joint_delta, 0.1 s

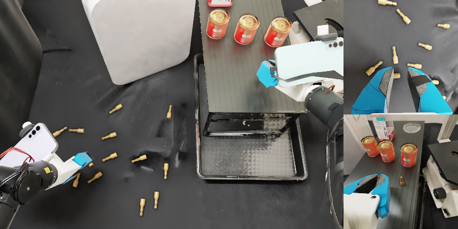R joints -14 82 -67 44 37 87, 471 -269 224, 79 19 -58, 17 -98 -10, 5. L joints -8 61 -42 -4 54 87, 250 203 76, 37 -13 -92, 58 -74 33, 25. Camera 47 -20 886, 40 -1 -92, 1 -100 2

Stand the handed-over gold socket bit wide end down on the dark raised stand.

R526504506461441526495 L486519509519491447501
